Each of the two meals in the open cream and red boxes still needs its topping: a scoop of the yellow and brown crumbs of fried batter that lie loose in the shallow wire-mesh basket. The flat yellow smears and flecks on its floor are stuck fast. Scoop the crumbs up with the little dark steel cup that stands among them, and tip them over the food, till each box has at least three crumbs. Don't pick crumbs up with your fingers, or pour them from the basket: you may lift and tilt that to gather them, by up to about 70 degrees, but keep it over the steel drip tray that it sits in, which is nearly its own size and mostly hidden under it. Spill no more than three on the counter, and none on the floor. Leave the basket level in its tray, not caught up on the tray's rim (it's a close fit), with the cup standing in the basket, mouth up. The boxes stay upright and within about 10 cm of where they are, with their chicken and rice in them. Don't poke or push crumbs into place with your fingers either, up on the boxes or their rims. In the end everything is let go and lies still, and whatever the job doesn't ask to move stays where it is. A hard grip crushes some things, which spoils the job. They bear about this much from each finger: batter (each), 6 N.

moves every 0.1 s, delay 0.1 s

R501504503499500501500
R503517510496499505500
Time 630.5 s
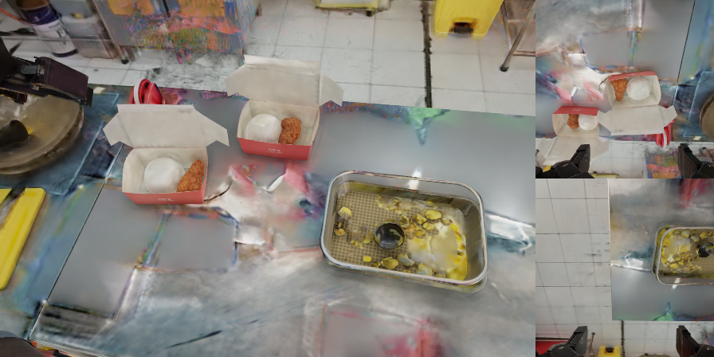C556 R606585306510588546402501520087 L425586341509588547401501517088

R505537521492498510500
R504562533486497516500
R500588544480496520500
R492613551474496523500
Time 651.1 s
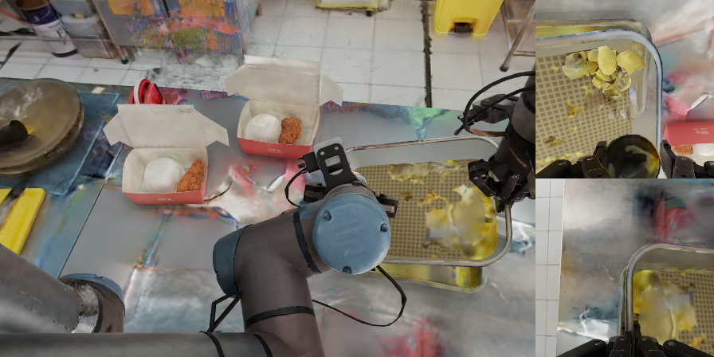C556 R577641325508600496402509518004 L522652341512577563403496524057

R502505499500499502496 L503501504
R502504500 L503501503
R502504500499500502496 L503501503
R501504500499500502496 L503501503
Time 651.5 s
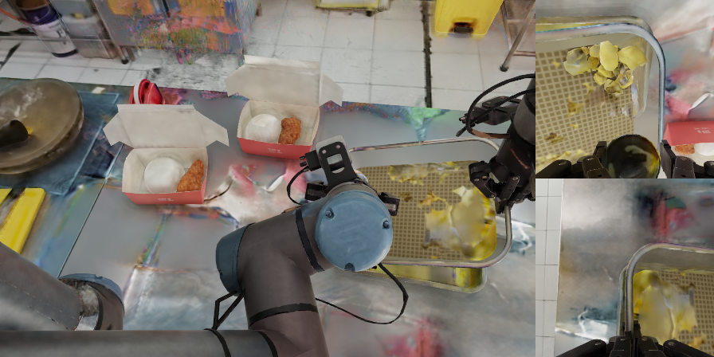C556 R578642325507600496402508518004 L523652341512577563403496524057

R501504500499500503496 L503501503
R501504500 L503501503
R501503500 L502501503
L501501502
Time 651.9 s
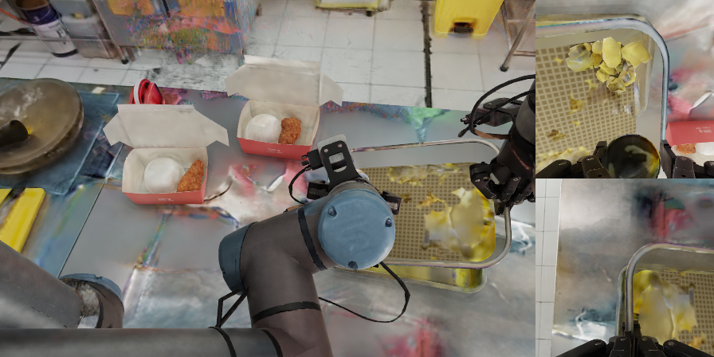C556 R578644325505600495402506518004 L523652342512577563403496524057

L501501502
hold
hold
hold
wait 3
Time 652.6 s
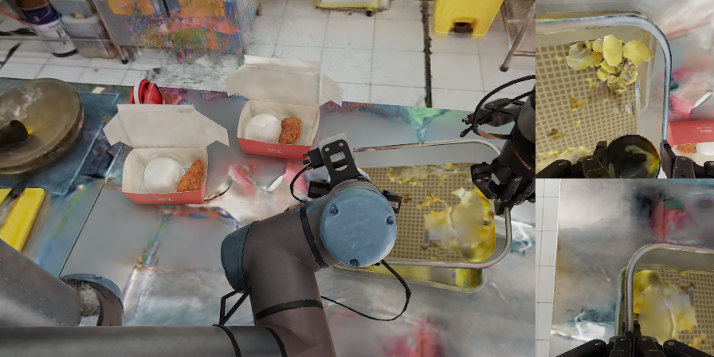C556 R578644325504600495402505518004 L524652342512577563403496523057

hold
R500500500501500501496 L500502500
L500503500
R500502501502501503496 L501508500499500502490
R500502501502501505496 L501512500499500503490
R501504501502501506496 L502517500498499504490
R502506501501501507496 L502520500498499505490
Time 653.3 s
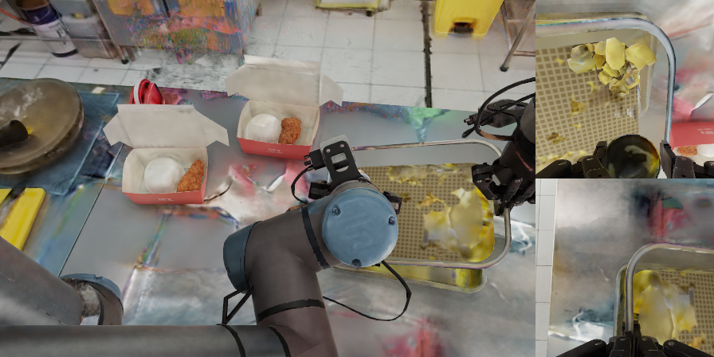C556 R578645325501600496402502518004 L524654342511578562403495523057

R502508501500500507496 L502522499498499506490
R503509501499500508496 L501523498498499506490
R503511501498500508496 L500522494498500507490
R503513501497500509496 L500520491497500508490
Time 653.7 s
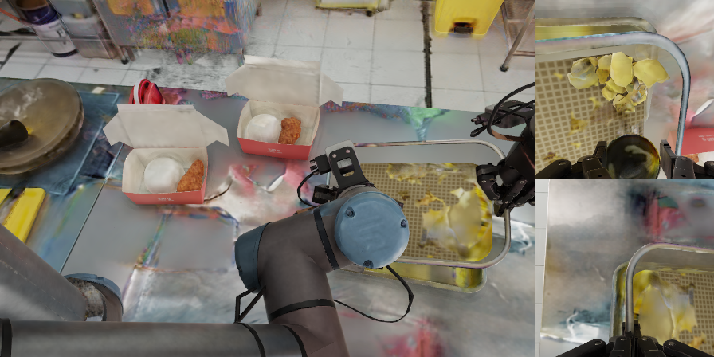C556 R578646325495600496402496519004 L524660342506579561403490523057

R503513502496500509496 L499517487496500508490
R503512502495500509496 L498513483495500509490
R504510503493500509496 L497509480493500509490
R504509504492500509496 L495505478492501509490
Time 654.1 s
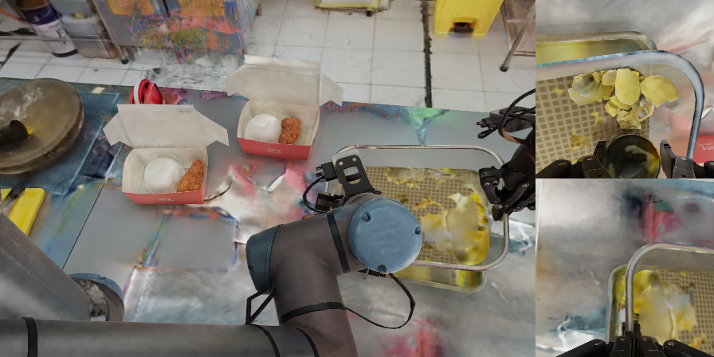C556 R579649325488599493402490519004 L524663340502581558404485523057

R503507504490500508496 L495501478491501509490
R503505505489501508496 L494498478489501508490
R503501505486501507496 L495494482485501508490
R503498506482501507496 L496490485482501507490
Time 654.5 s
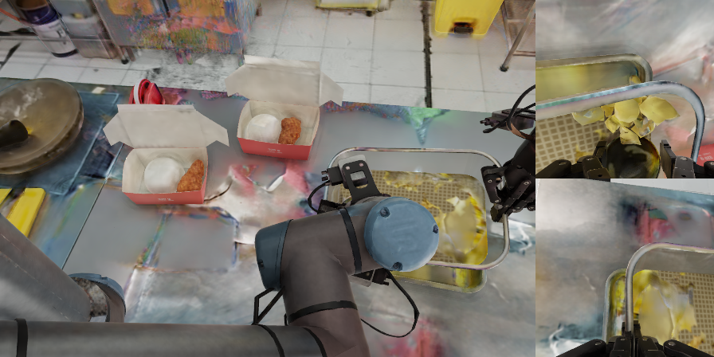C556 R580652325481597484403484520004 L523664334495586551405480525057

R502494507478502506496 L497486490478501506490
R502490507475502506496 L497484493475501506490
R502488508473502505496 L498481496473502506490
R502486508472501505496 L498480497472502505490
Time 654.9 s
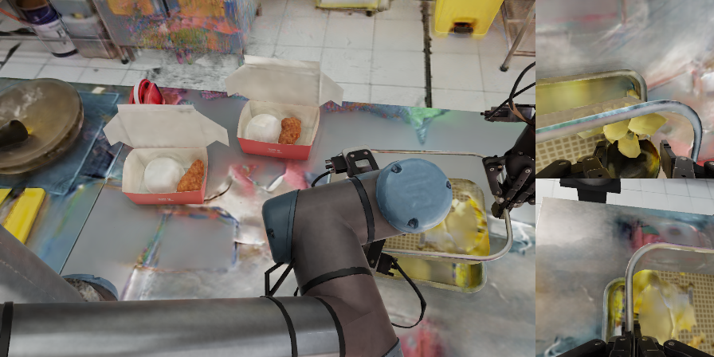C556 R580651327475591467405483525004 L522661332491594534407480530057

R502485508471501505496 L498479498471502505490
R502484508471501505496 L499478499471502505490
R502484508471501505496 L499478499470501505490
R502485508471501505496 L499478500470501505490
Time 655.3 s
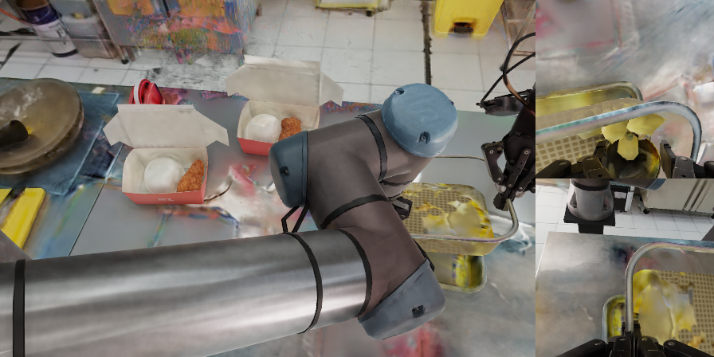C556 R580647328471579446406486530004 L522656332487599511408484536057

R501486508471501505496 L499479501470501505490
R501488509471501505496 L499480501470501505490
R501490509471501505496 L499482502471502505490
R502491509470501505496 L499483502471502505490
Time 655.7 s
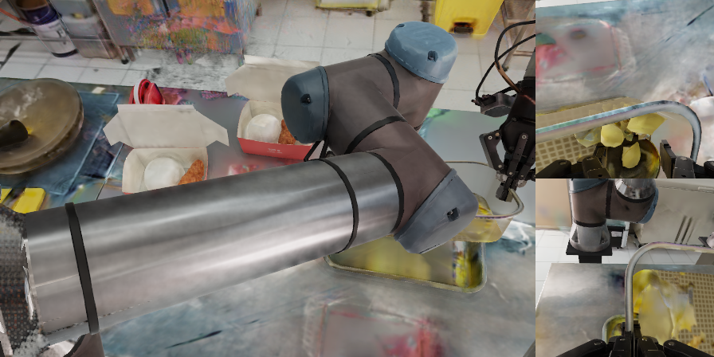C556 R580644330467563429407489534004 L522651332483598487409490540057

R502493508470501504496 L499485503471502505490
R502495508470501504496 L499486503470501505490
R502497508471501504496 L499488504470501505490
R502499508471501504496 L500489504471501505490
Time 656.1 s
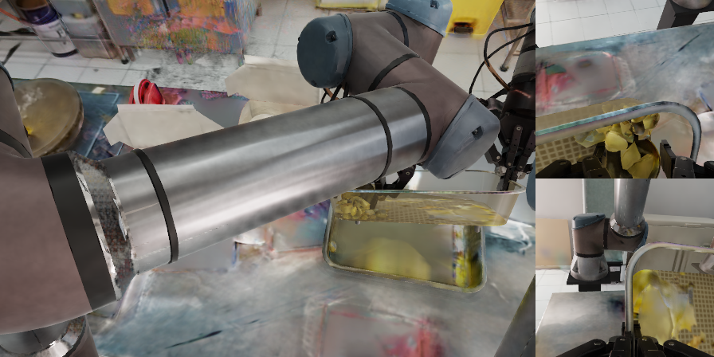C556 R581643331464545418407494537004 L522648332480592467410496543057

R501500507474501504496 L500491504474501505490
R501500506477501504496 L500493504477501504490
R501500505485501503496 L500495502484501503490
R500500503491500501496 L499497501491500502490
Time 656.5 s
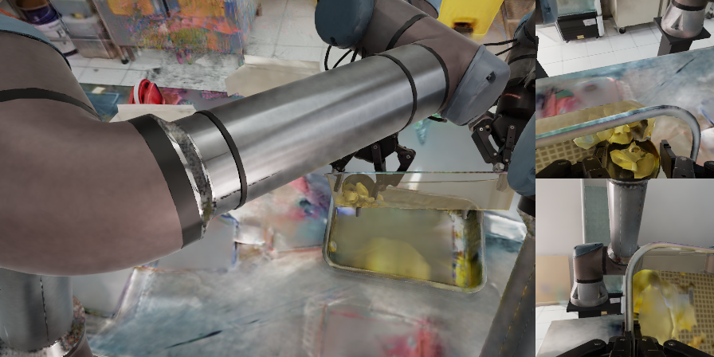C556 R581643333462522410408500539004 L522646334476580446410503544057

R500500501501500499496 L499500499501500500490
R500500499509499498496 L499502497509499498490
R499501497518499497496 L499504495515499497490
R499501495525498496496 L499504493520500497490
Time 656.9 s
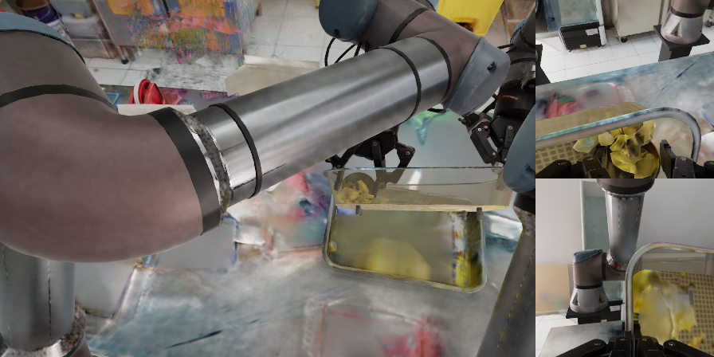C556 R581643333462523410408500539004 L522646334476580445410503544057

R499505493528499496496 L501505493518500498490
R499509492530499497496 L503505494516500499490
R500513492530500499496 L507504496510498501490
R500516492528501500496 L510502497504496501490
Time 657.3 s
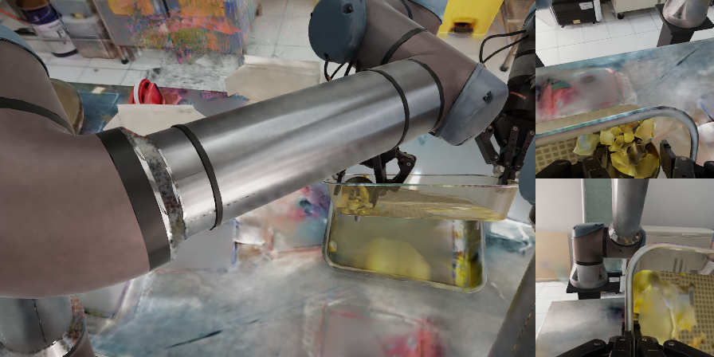C556 R581644332464543417407494537004 L522647332478588458410498544057

R500514493522501501496 L509501498501496501490
R500514494519501501496 L510498499498494501490
R500514495516501501496 L511497500496492501490
R500513495514501501496 L510496501496492501490
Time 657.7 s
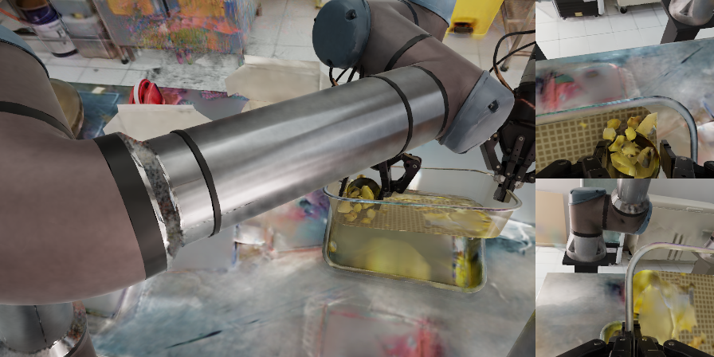C556 R581648330462560429408485536004 L525647332479588459408496540057

R500513496513501501496 L510495503496491501490
R500512496512501501496 L510494504496491500490
R500511497511500501496 L509493504497491500490
R500510497509500501496 L508494504497492500490
